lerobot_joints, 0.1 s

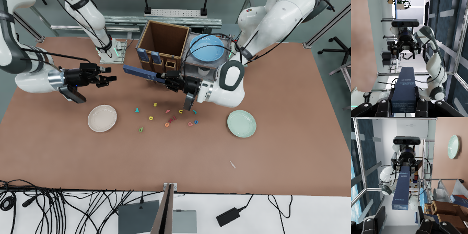R joints -33 3 32 -124 82 83 -37, 478 -252 429, -16 99 -2, -1 -2 -100, 56. L joints 8 30 -46 -99 -84 116 33, 491 -45 428, -24 -97 3, 2 3 100, 33. Camera 837 26 930, -32 0 -95, -2 100 1
{"right_j1.pos": -32.7, "right_j2.pos": 3.0, "right_j3.pos": 31.8, "right_j4.pos": -123.8, "right_j5.pos": 81.6, "right_j6.pos": 83.4, "right_j7.pos": -37.5, "right_grip.pos": 62, "left_j1.pos": 7.9, "left_j2.pos": 30.4, "left_j3.pos": -46.1, "left_j4.pos": -99.2, "left_j5.pos": -83.8, "left_j6.pos": 116.0, "left_j7.pos": 33.1, "left_grip.pos": 37}

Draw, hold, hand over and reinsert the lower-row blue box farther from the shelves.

{"right_j1.pos": -34.7, "right_j2.pos": 4.5, "right_j3.pos": 29.6, "right_j4.pos": -122.2, "right_j5.pos": 78.8, "right_j6.pos": 79.3, "right_j7.pos": -38.0, "right_grip.pos": 63, "left_j1.pos": 5.4, "left_j2.pos": 29.2, "left_j3.pos": -44.4, "left_j4.pos": -95.4, "left_j5.pos": -76.8, "left_j6.pos": 118.0, "left_j7.pos": 24.2, "left_grip.pos": 38}
